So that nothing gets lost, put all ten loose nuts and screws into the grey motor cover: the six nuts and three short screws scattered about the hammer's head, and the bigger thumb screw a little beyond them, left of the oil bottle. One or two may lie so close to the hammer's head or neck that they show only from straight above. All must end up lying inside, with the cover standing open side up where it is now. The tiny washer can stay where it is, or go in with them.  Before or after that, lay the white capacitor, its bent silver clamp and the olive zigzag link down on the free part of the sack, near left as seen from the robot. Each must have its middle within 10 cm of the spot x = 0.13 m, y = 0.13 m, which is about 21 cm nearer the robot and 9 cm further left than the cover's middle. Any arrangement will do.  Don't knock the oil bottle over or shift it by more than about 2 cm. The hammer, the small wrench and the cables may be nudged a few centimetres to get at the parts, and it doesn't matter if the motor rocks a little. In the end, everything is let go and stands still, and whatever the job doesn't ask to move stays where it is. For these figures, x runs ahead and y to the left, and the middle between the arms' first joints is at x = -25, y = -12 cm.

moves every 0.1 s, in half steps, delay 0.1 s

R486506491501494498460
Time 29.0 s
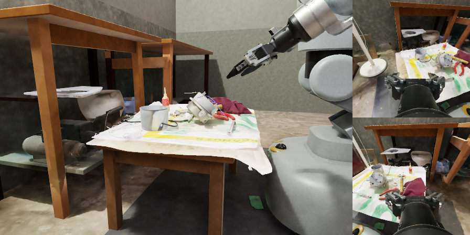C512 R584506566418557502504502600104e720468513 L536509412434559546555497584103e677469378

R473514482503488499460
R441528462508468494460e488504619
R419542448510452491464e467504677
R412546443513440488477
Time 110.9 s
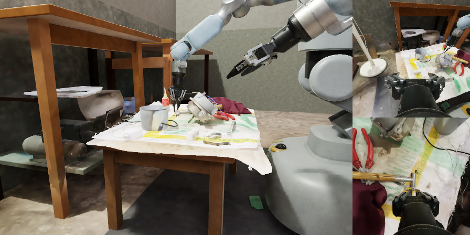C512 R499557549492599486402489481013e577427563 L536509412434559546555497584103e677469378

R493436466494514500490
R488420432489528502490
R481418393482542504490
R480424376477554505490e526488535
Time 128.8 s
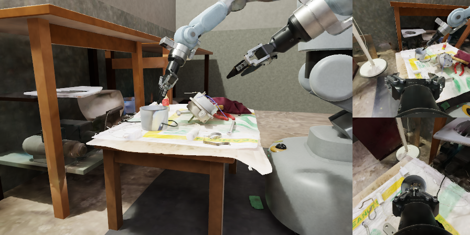C512 R482538474463584460446516583006e570424551 L536509412434559546555497584103e677469378

R466568469
R474548489e500558464
R486532493e505546480
R491514495
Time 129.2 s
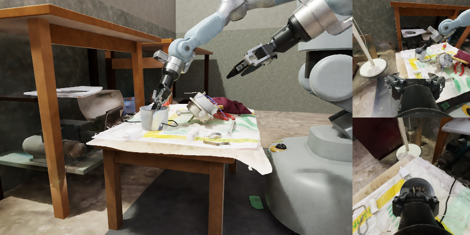C512 R477549468463584460446516583006e568436540 L536509412434559546555497584103e677469378

R499506496
hold
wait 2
R502502501500500500514
R502500501500500500512
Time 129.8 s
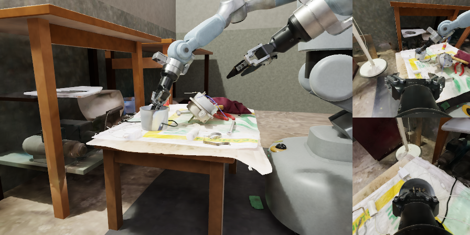C512 R476550467463584460446516583007e568438540 L536509412434559546555497584103e677469378

R508486507500500500510
R513474511
R522444527
R534424535
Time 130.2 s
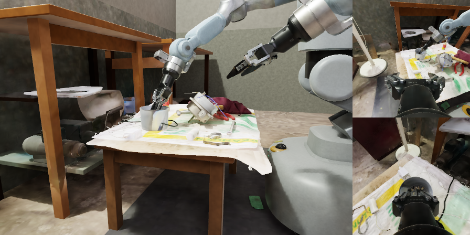C512 R478547470463584460447516583017e569435545 L536509412434559546555497584103e677469378

R540424555502492501500e531448585
R547434559504484501500e536450579
R545456576506472500500
R544470586508462501500
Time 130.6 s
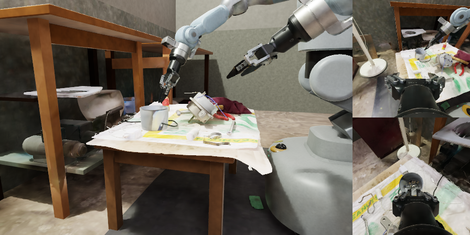C512 R486534483466584459440514579017e575425560 L536509412434559546555497584103e677469378

R541492612512456502500
R541502625514448503500
R535516634518444504500
R532522637518442504500e512502515
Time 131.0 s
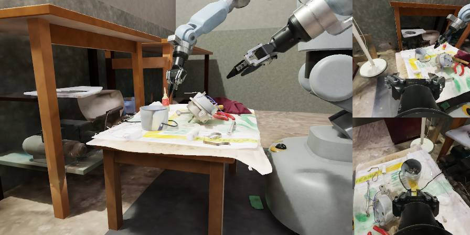C512 R496533503480587455415507553017e579416567 L536509412434559546555497584103e677469378

R534536631518442502500e507524511
R532546626516446503500
R532554613514452503500
R531558609512458502500
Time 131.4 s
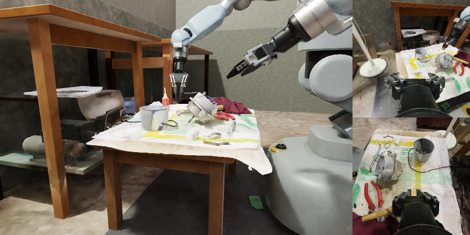C512 R503540528496592461401501512017e580419568 L536509412434559546555497584103e677469378

R524548587508472501500
R519540572506484500500e507540505
R511526546504492499500e510530508
R507516528
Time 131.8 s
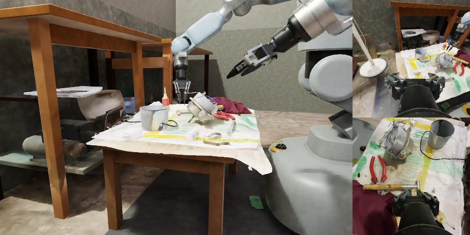C512 R508549545502594466400500493017e580425568 L536509412434559546555497584103e677469378

R502506511
R502502507
hold
hold
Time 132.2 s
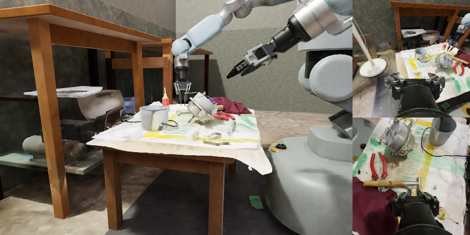C512 R509550547502594466400500493017e581427568 L536509412434559546555497584103e677469378

hold
R503512499
R504522495
R503528491
R500526489
R499522491
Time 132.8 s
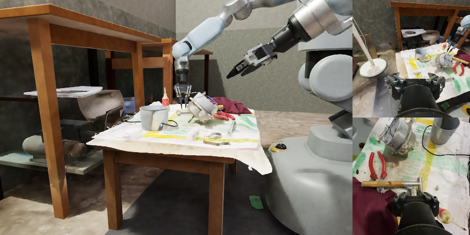C512 R509554546503594466400500493017e580430567 L536509412434559546555497584103e677469378

R498520493
R499516496
R499512497
R499508497
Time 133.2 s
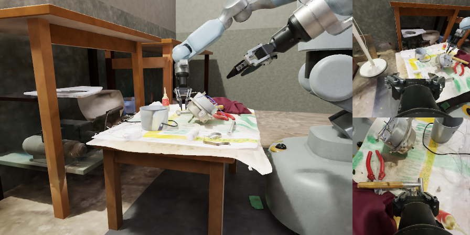C512 R510557545503594466400500493017e580432566 L536509412434559546555497584103e677469378

R499506497
R499504497
hold
hold
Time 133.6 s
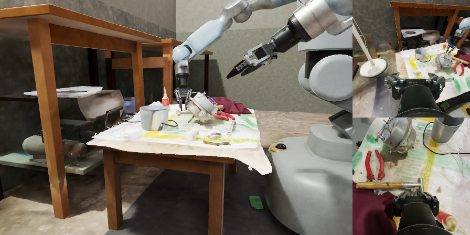C512 R510558544503594466400500493017e580433566 L536509412434559546555497584103e677469378

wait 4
R500500500500500500483
R500500500500500500483
R500500500500500500490
R500500500500500500492
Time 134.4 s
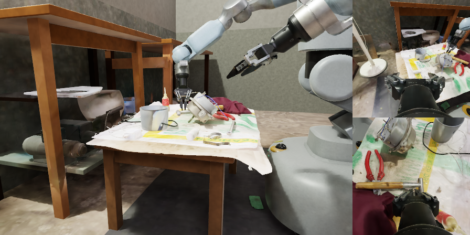C512 R509558544503594466400500493009e580433566 L536509412434559546555497584103e677469378

R500500500500500500492
R500500500500500500492
R497482501
R497466501
R485436471497510503492
R477420439494522504492
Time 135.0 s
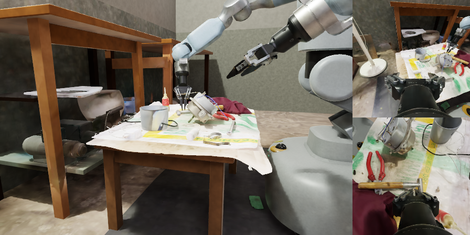C512 R509554544502594466400500495009e580429567 L536509412434559546555497584103e677469378

R468414399490538505492
R464420379487550506492
R468432368485556505492e535494538
R470442362485560507492e533524533
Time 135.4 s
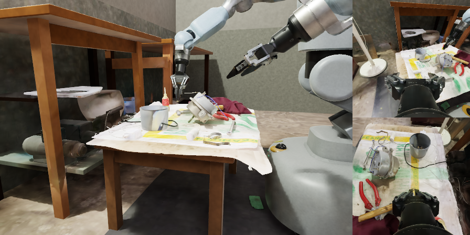C512 R500539527485592464404496528009e584420573 L536509412434559546555497584103e677469378

R470458351482562509492
R474472351483560507492
R474486357483556505492
R472494363485550505492
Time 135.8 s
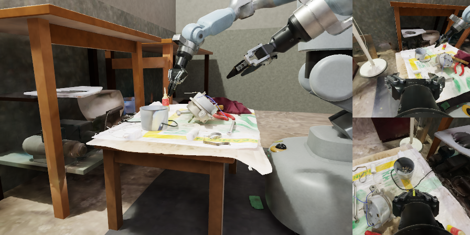C512 R492532502462587468429495570009e587429574 L536509412434559546555497584103e677469378

R466512380488540504492
R464524394490532503492e460554422
R452548426493524502492e455532416
R445564445497512501492
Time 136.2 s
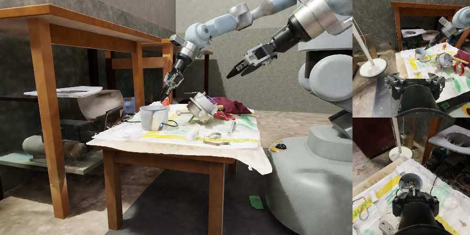C512 R484535478451583473451500587009e580444561 L536509412434559546555497584103e677469378

R450574474500508500492
R455568484
R469550497
R480532502e486500467
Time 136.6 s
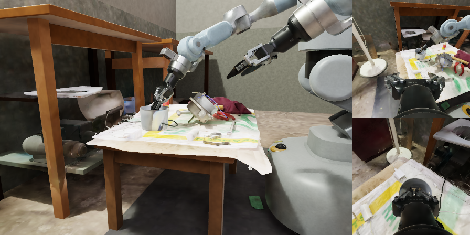C512 R475548470450583474454500589009e575450547 L536509412434559546555497584103e677469378

R489514502e491492484
R493500502
R495494502
R498496499
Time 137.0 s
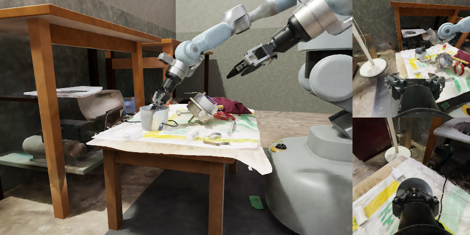C512 R474551470450583475455500589009e573450543 L536509412434559546555497584103e677469378

R498496499
R498496499
R498496499
R498496499
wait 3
R500498500500500500518
R502496501500500500518
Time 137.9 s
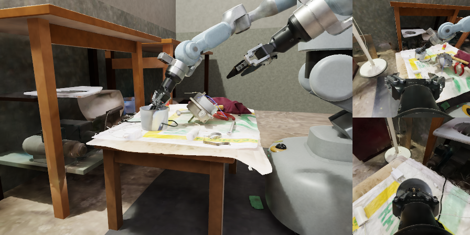C512 R473551470450583475455500589010e573449544 L536509412434559546555497584103e677469378

R511482506500500500515
R518470510502500501505
R533442520e510460556
R548422526e516446574
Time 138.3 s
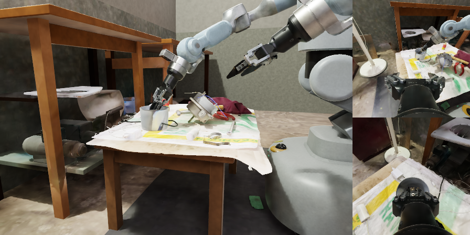C512 R476547473450583476456500590026e574447549 L536509412434559546555497584103e677469378

R545424548504492499500
R541438557507484498500
R528460582512478496500
R520478600517472495500e514416545
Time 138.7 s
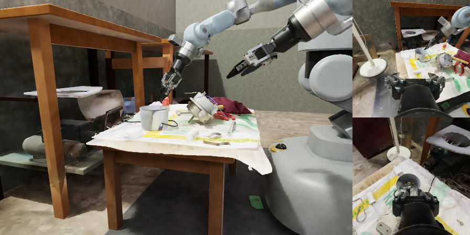C512 R484533484453584475449497586026e578435563 L536509412434559546555497584103e677469378

R508498626525464496500e505410527
R501510647532458494500
R496528656532458492500
R492536654532458494500
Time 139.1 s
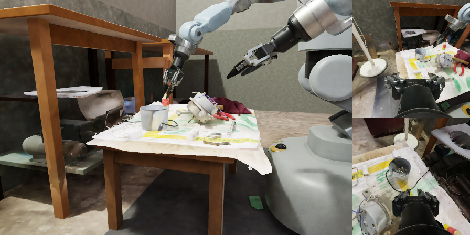C512 R488534508464590477426487566026e579420568 L536509412434559546555497584103e677469378

R495550645530462494500
R495554634527466495500
R497550611520476497500
R499546591514486496500e502536501
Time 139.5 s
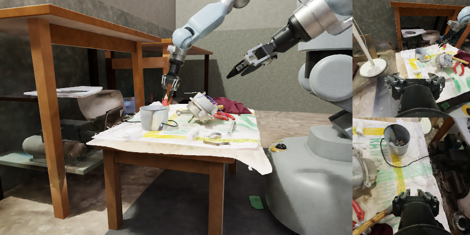C512 R487543534473595486410480540026e578417565 L536509412434559546555497584103e677469378

R501532558507492498500e506534506
R499520534
R498508516
R499506508
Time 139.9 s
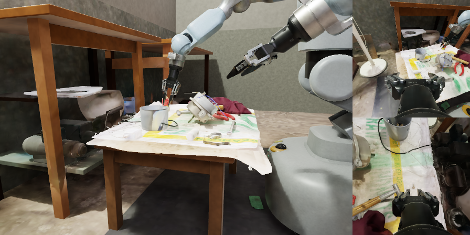C512 R487548545474596489408480534026e578421566 L536509412434559546555497584103e677469378

R499504502
hold
hold
hold
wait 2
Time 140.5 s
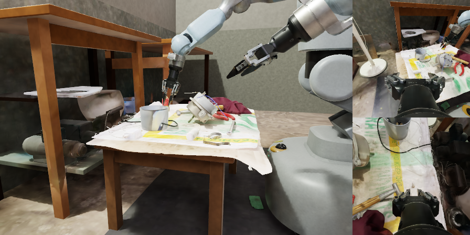C512 R487549545474596489408479534026e578422566 L536509412434559546555497584103e677469378

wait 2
R496510499
R492520497
R493528495
R494528500
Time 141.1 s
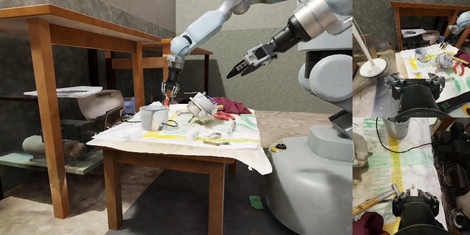C512 R486551545474596489408480534026e577424564 L536509412434559546555497584103e677469378

R494522500
R494518500
R494512498e503522499
R498510499e506520502
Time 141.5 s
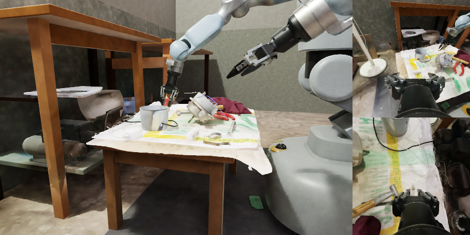C512 R485556544474596489408479534026e576428562 L536509412434559546555497584103e677469378

R498508499
R499506504
hold
hold
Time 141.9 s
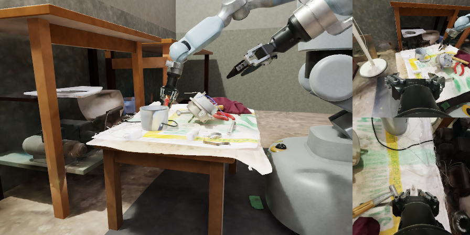C512 R485557544474596489408479534026e577431562 L536509412434559546555497584103e677469378

hold
hold
R501500498500500500474
R500500500500500500474
R500500500500500500484
